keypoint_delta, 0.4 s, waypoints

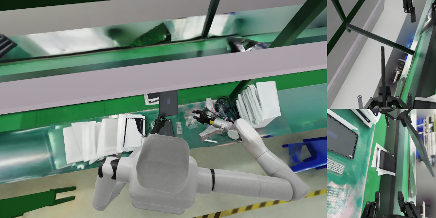R 211 974 343, -71 50 49, -21 -83 52, 35. L 18 960 336, 46 -22 86, 43 90 0, 6. Camera 1210, 1 93 36, 100 -2 0

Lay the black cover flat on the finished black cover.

R446452542501487525479469486 L500500500497494500503506500
